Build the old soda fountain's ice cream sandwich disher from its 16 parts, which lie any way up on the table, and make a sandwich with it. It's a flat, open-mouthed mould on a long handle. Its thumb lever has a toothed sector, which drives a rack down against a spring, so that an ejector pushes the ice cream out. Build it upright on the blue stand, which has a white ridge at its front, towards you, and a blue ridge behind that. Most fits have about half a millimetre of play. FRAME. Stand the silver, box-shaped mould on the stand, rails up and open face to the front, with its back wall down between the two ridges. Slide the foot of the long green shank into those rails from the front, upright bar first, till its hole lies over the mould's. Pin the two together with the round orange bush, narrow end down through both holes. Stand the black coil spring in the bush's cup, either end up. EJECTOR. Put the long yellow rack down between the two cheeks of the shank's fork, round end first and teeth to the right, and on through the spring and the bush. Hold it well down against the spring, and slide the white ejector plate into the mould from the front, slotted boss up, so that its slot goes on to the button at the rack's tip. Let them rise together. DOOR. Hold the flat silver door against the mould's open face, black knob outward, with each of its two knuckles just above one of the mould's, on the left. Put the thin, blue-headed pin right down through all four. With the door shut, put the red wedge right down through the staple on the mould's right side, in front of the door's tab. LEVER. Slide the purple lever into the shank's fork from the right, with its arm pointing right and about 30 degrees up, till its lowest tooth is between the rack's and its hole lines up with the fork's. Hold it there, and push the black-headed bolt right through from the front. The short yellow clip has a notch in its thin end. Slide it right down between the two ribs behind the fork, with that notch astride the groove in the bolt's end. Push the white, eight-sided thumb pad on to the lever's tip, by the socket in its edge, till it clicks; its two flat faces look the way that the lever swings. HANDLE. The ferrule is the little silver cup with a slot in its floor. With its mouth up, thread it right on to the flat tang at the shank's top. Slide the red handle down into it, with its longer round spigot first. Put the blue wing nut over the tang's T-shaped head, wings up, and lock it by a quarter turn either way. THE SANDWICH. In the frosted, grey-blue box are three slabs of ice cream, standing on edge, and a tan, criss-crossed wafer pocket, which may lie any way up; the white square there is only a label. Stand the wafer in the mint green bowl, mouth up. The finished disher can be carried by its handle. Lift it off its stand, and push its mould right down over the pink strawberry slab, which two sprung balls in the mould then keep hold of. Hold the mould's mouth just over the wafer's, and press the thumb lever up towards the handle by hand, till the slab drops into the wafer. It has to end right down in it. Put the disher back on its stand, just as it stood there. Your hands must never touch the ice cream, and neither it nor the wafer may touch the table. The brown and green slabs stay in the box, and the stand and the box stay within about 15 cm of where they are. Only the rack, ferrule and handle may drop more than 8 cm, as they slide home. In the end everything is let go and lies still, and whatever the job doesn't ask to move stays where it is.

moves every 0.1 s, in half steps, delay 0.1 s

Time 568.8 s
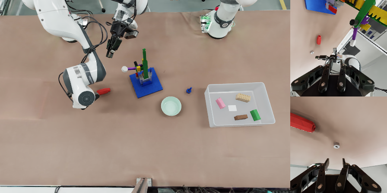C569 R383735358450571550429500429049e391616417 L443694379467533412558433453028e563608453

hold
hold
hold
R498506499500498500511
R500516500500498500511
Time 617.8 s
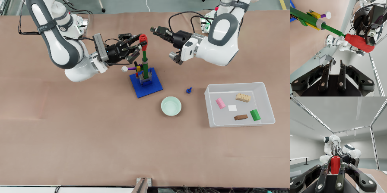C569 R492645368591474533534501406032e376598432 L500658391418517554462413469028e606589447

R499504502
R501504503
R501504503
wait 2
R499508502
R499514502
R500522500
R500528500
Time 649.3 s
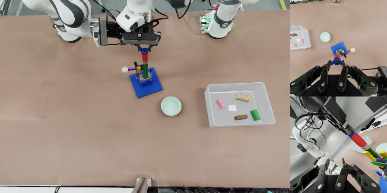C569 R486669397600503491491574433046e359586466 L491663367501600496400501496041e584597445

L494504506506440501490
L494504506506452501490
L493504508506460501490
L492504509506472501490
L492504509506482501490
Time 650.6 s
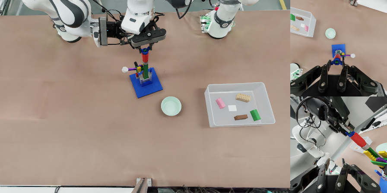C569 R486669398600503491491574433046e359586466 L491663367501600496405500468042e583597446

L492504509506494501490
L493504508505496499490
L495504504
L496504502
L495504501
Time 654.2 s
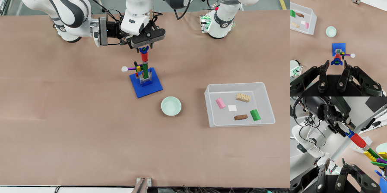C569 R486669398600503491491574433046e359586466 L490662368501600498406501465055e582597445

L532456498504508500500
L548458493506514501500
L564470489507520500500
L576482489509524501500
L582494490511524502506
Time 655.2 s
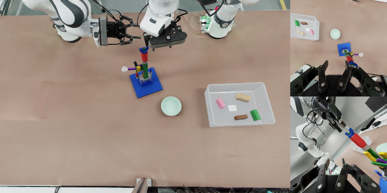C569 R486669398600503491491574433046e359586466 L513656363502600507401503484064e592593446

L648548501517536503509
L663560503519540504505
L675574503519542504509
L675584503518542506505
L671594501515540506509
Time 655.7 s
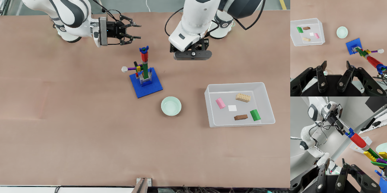C569 R486669398600503491491574433046e359586466 L542665359505598518400504506077e601590448

L668602499513540505505
L665606495511536504508
L665608492508534502500
L665612488503526499500
L664612485499520497500
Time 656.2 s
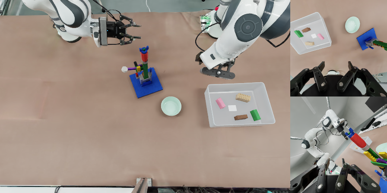C569 R486669398600503491491574433046e359586466 L569683357505596526403499523085e608589448

L663614482498514496500
L663616480496512495500
L661618474496512495500
L660622469497512494500
L650620465500512493500
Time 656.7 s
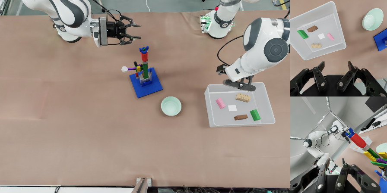C569 R486669397600503491491574433046e359586466 L601705352503597525403497526085e611590444

L640616464501510491500
L618604465501510494500
L600596468500510496500
L580582470501508498500
L570570472500508500500
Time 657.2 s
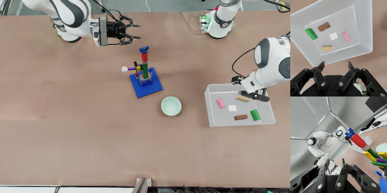C569 R486669397600503491491574433046e359586466 L623722348507597525404500527085e609594434

L558556472500508500500
L552548470500508500500
L543542474502506501500
L538538476502506501500
L534536478502506501500
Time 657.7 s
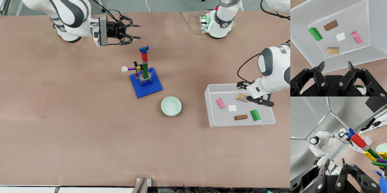C569 R486669397600503491491574433046e359586466 L632730345507597525404500527085e608598427

L531534479500508500500
L525530482500508500500
L521526484500508500500
L514520488501508503500
L511516490501506503500
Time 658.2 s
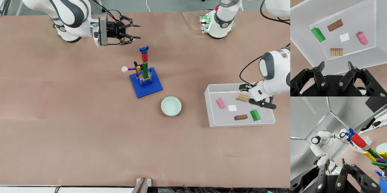C569 R486669397600503491491574433046e359586466 L636733343508597525404501527085e607600424

L508514491501506503500
L508514491502506501500
L505514491502508501500
L505514491502508501500
L506516494502506501500
L506516494502506501500
L506514494502506501500
L506514494502506501500
L506514494502506501500
L506514494502506501500
L506514494502506501500
L504514493501506503500
L503510495
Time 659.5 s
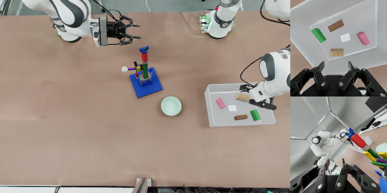C569 R486669397600503491491574433046e359586466 L636734343508596525404501529085e607601423

L500506496
L500502496
L498500496
hold
hold
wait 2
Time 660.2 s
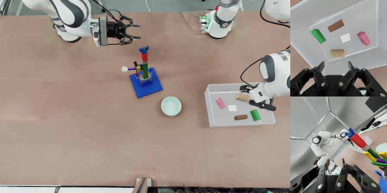C569 R486669397600503491491574433046e359586466 L637734342508596525405500530085e607602422

hold
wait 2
L498508499
L498516499
L498532496
L499548497
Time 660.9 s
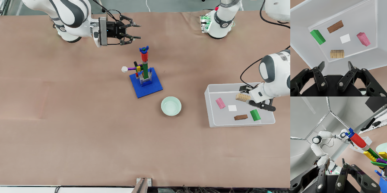C569 R486669397600503491491574433046e359586466 L636736342507597524405499530085e607603421

L499554497
L501556498
L503546499
L503534499
L504520498
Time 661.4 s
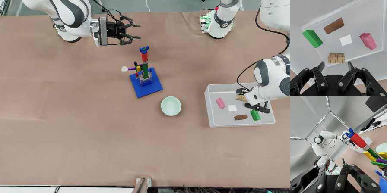C569 R486669397600503491491574433046e359586466 L636745342507597525405499530085e606606417

L502512497
L502504497
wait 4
L500506500
L500512500
L501518503
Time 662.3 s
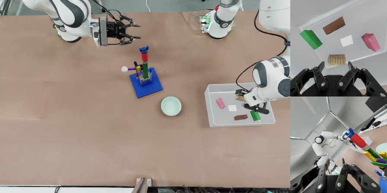C569 R486669397600503491491574433046e359586466 L636747341507597525405499530085e605608415

L501524503
L502526504
L502528504
L502524504
L501520503
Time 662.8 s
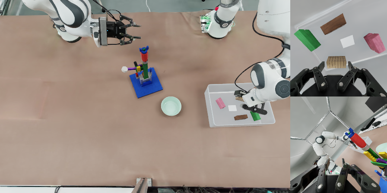C569 R486669397600503491491574433046e359586466 L636751342507597525405500530085e605609413

L501512503500500500460
L500506500500500500460
L500502500500500500460
L500500500500500500460
L500500500500500500460
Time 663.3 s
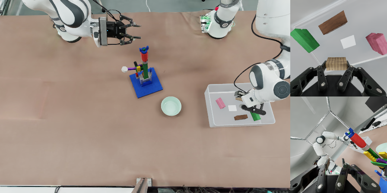C569 R486669397600503491491574433046e359586466 L636753342507597525405500530070e605610412

L500500500500500500460
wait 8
R494496490 L500496500
R489492480503500499500 L500490500
R479482457507498500500 L500476500
R470474436513498498500 L501462503
R465468414515498497500 L500438504
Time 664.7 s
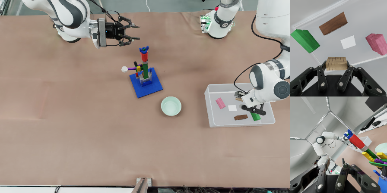C569 R484668394600504492492575435046e359586465 L636752341508597524405500530070e605610413

R466466401518500497500 L501418510
R474474394520498498506 L491398511501494498490
R484484389522498499506 L481388512500492496490
R499498388524496498507 L453392509496478491490
R510510385524496498500 L427402506494466487490
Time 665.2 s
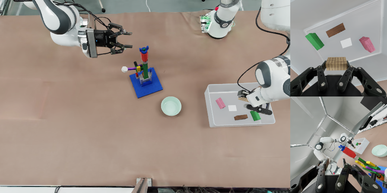C569 R476662377600503494494583444052e360586460 L634739338504597522403498525070e605605418

R520522391524496498500 L394414503490452485490
R527528395523496500500 L374424500490444482490
R531534404522496499500 L365432502489438484490
R534536411519496499500 L360434501489436487490
R536540415519496499506 L372440501490438489490
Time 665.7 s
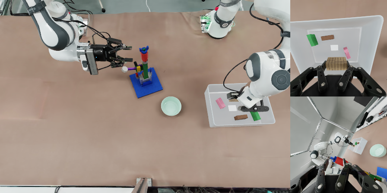C569 R478666361600502496497590457053e367590447 L608728333504599515401505491070e601600426

R537542417519496499506 L383444498491442492490
R542552416522496499508 L394450498491446495490
R547560412522496499500 L399456498494448499490
R556580405524496498500 L394460498495448501490
R563596398527496497500 L390462498494446503490
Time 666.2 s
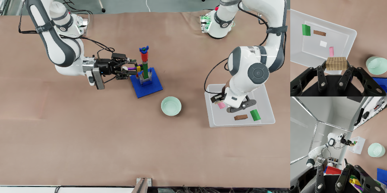C569 R484675348600501498498595470061e377599433 L586721330501600509409505458070e595599430

R565612394530498497500 L374462493495442504490
R568622392531498495500 L360464490497438505490
R563620398528500496500 L341468483499430506490
R560612403525502494500 L329476478500426507490
R551594414520504493500 L322484474502422508490
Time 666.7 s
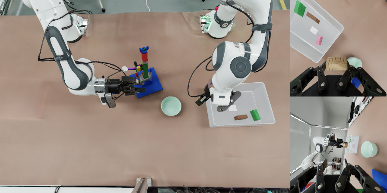C569 R492697333600501501499599489061e387615416 L558714327492600504433497426070e589601431

R545578424518504492500 L320490471504420509490
R537556438514504492500e520586454 L328496469507424509490
R532540449511504493500 L338498467508426510490
R527524458509506493500 L364498471511436509490
R523518465506506494500 L385500474511444509490
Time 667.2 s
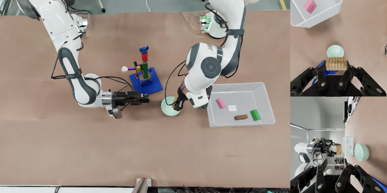C569 R496710325600499501501600498061e391630407 L525713322481598500474495404070e579608429

R521512473505504496500 L416498481509456505490
R519508476504504498500 L437496484508464502490
R518504481502504497500 L457494491506474501490
R516502484 L467494497506480501490
R515500486 L477494500505484499490
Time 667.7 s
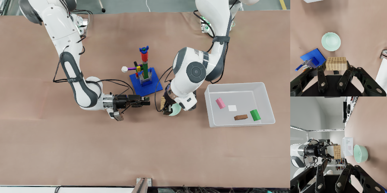C569 R497712323600499501501600500061e391633405 L512714319476597500494498400070e573614426

R514500485 L485494503505488499490
R514500485 L489494503504490498490
R515500486 L492494505504492498490
R514500488 L495494504504494498490
R514500488 L497494505504494498490
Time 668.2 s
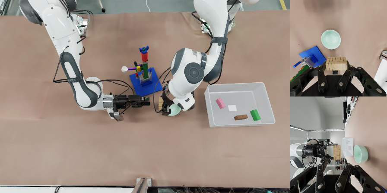C569 R497711323600499501501600500061e392633405 L511714318475597500496499400070e572615425

R514500488 L497494505504494498490
R514500488 L497494505504494498490
R514500488 L498496503502494497490
R514502488 L498496503502494497490
R511504490 L498496503
R508504495 L500496504
R505502496 L500496504
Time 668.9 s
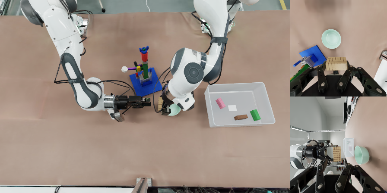C569 R498712322600497499503600500061e392635405 L510714319475597500498499400070e572615425

R504500498 L500498504
R504500498 L500498504
R504500498 L500498504
R504500498 L500496504
R504500498 L500496504
R504500498 L501496503
R504502500
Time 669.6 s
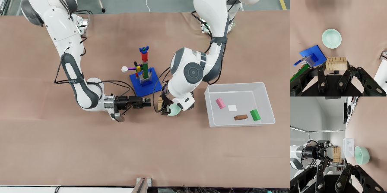C569 R498711321600497499503600500061e392635405 L510713319475597500498500400070e572615425

R504502500 L503498502
R503504499 L504498500
R501504498
R499504497 L503500499
R499504497 L504500498
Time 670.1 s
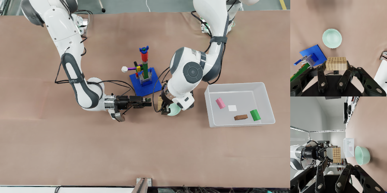C569 R499711322600496499504600500061e393635405 L510713319476597500499500400070e572615425

R513504494 L504500498
R527502490500502504500 L505500499
R540502487 L504502500
R548502486 L504502500
R548502489 L504502500
R545504491 L504500500
R530504492 L504500500
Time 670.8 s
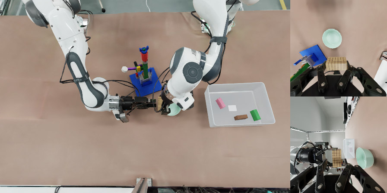C569 R506711320600498499502600500061e395638405 L510713319476597500499500400070e572615425

R526504492
R523504493
R523502493
R517502494
R516502496
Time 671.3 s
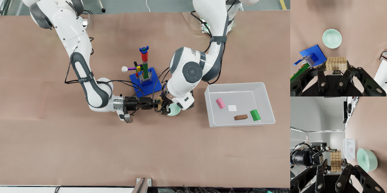C569 R511711320600498499502600500061e397641406 L510713319476597500499500400070e572615426

R516502496
R519502495
R521502496
R516502496
R510502494
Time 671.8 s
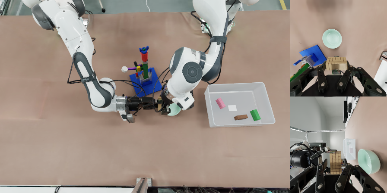C569 R514711320600498499502600500061e398642406 L510713319476597500499500400070e571615426

R506502494
R501500494
R500500496
R500500496
R500500496
R500500496
R500500496
R500500496
hold
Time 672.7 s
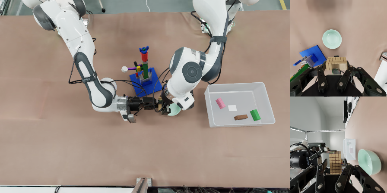C569 R514711319600498499502600500061e399643406 L510713319477597500499500400070e571615426

hold
R501500498500500500460
R498500499500500500460
R498500499500500500460
R498500499500500500460
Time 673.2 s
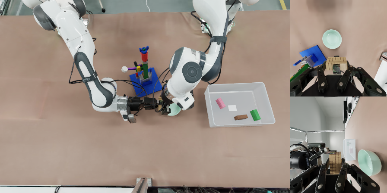C569 R514711319600499498501600500036e399643406 L510713319477597500499500400070e571615426

R498500499500500500464
R498500499500500500464
R498500499500500500464
hold
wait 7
L500500500502500501516
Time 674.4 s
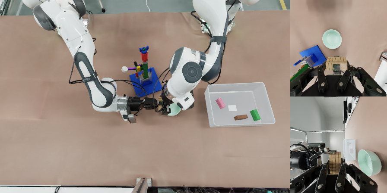C569 R514711319600499498501600500036e399643406 L510713319477597500499500400070e571615426

L500500500502500501516
L500500500502500501516
L500500500502500501513
hold
R503500506
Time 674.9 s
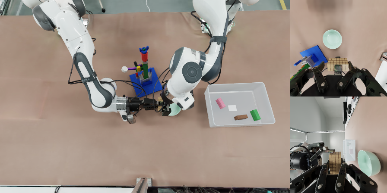C569 R514711318600499498501600500036e398643405 L511713319477597501499500400086e571615426

R505500508
R503500506
R503500506
R501500505
R501500505 L497498498
R501500505 L497498498
